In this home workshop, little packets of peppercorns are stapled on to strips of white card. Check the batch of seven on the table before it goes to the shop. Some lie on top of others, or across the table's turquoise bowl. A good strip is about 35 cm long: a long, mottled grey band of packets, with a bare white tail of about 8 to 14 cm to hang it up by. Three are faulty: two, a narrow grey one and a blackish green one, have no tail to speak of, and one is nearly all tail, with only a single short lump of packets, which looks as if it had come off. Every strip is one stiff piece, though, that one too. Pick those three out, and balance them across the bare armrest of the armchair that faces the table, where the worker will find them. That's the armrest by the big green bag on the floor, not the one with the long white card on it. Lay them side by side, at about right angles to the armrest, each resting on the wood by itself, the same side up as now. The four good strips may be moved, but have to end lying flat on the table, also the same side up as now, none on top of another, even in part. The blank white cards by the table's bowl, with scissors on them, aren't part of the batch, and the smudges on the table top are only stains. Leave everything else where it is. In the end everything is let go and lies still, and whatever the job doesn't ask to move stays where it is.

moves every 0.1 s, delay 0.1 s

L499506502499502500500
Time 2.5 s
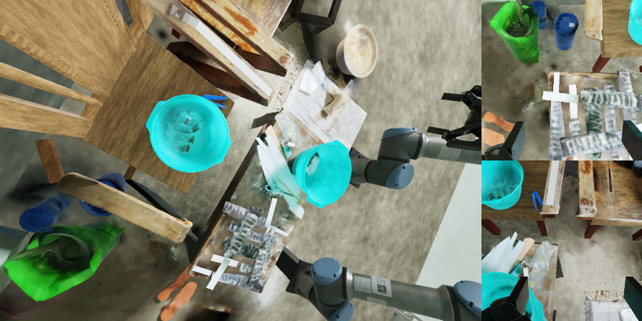C615 R661572269457587524547498588088 L573574108458588525550499587088

L497523506495509499500
L495549513490520497500
L497574522485530496500
L504593530482538496500
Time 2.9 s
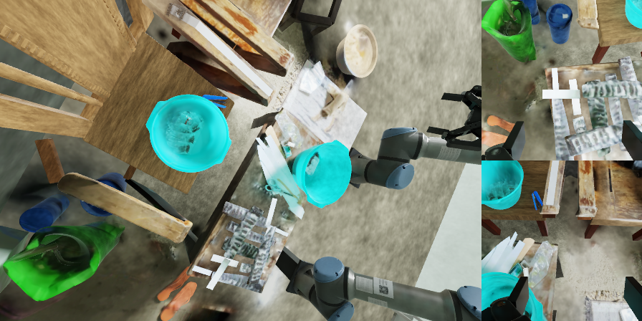C615 R661572269457587524547498588088 L572582110462589524559503581088

L515606535480544496500
L527612537479549495500
L540611535479550495500
L550604529480550496500
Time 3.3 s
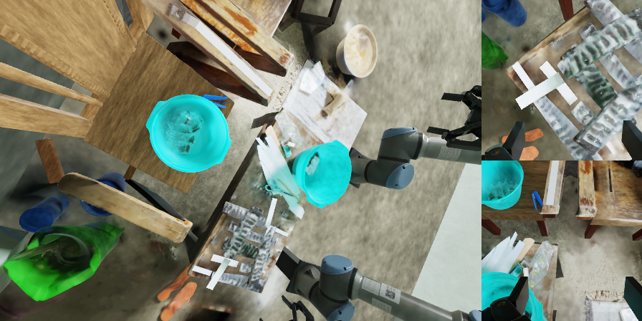C615 R661572269457587524547498588088 L578624124481597515595514529088

L555593521482546496500
L553576513484540497500
L544556506488531497500
L529533501492520498500
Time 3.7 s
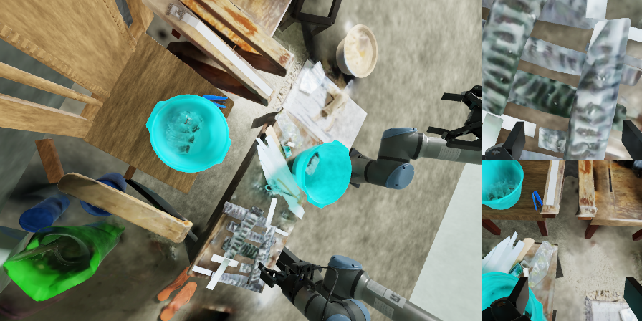C615 R661572269457587524547498588088 L595653131490599502596511476088

L513514500497509499500
L504503500
hold
hold
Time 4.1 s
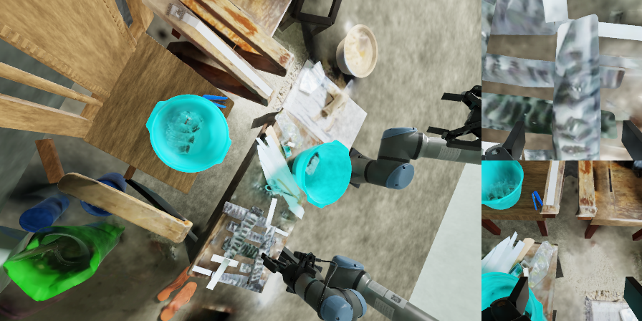C615 R661572269457587524547498588088 L602662132491600498591507459088

hold
hold
L501505500499500500489
L501510500499500499489
L502514500500500499490
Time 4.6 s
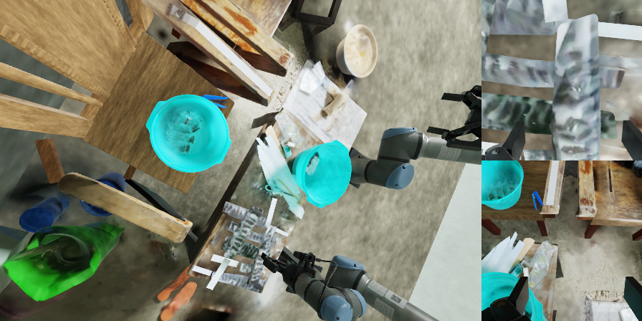C615 R661572269457587524547498588088 L602662132491600497591507459083

L502513499
L502513499
L502513499
L501514500
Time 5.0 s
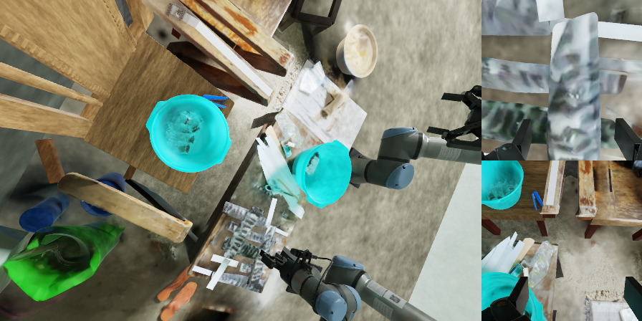C615 R661572269457587524547498588088 L603667132492600498591507459077

L501513500
L500513500
L501513500
L500511500
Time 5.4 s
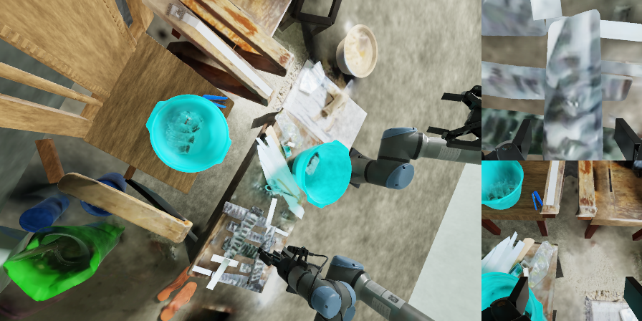C615 R661572269457587524547498588088 L603671132492600498591507459077

L500508500
L500504500
L500503500
L500502501499500500460
